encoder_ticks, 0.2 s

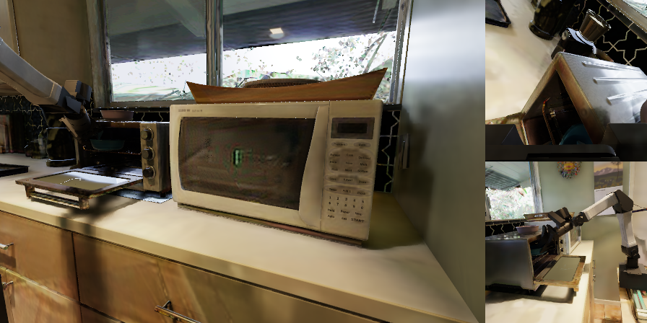R joints 30 102 75 5 -25 -43, 438 300 184, 52 78 -35, 80 -30 51, 33. Camera -43 -606 260, 86 49 -17, 50 -87 1
2385,3207,2898,2100,1765,1556,33

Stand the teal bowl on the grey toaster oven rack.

2380,3162,2790,2265,1790,1511,38
